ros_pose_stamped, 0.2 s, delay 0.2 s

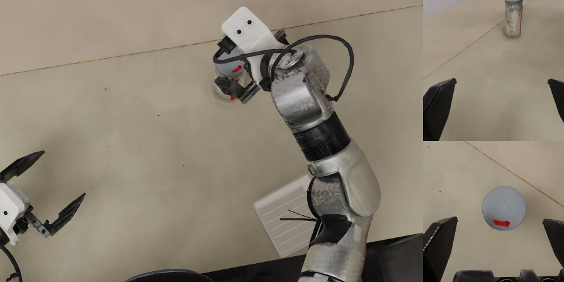R 410 -133 137, 46 37 -81, 61 -79 -1, 78. L 280 154 120, 60 -75 -27, -79 -60 -11, 82. Camera 56 -38 981, 28 -4 -96, -14 -99 0
right_pose: {position: {x: 0.4098, y: -0.1329, z: 0.1366}, orientation: {x: -0.901, y: -0.306, z: -0.289, w: 0.104}}
right_gripper: {position: 0.0778}
left_pose: {position: {x: 0.2797, y: 0.1536, z: 0.1204}, orientation: {x: 0.698, y: -0.383, z: 0.560, w: 0.231}}
left_gripper: {position: 0.0818}

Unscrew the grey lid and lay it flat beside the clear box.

right_pose: {position: {x: 0.4213, y: -0.1278, z: 0.1177}, orientation: {x: -0.905, y: -0.301, z: -0.284, w: 0.101}}
right_gripper: {position: 0.0682}
